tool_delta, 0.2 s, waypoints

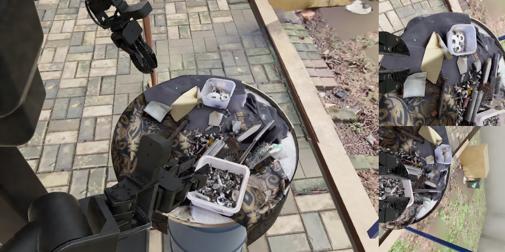R 19 621 403, 57 46 68, 79 -8 -60, 31. L -125 681 820, 48 86 -17, -40 4 -91, 20. Camera 824, 0 77 64, 100 0 0

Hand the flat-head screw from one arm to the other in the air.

R508484515514495490499 L493505512498490505499
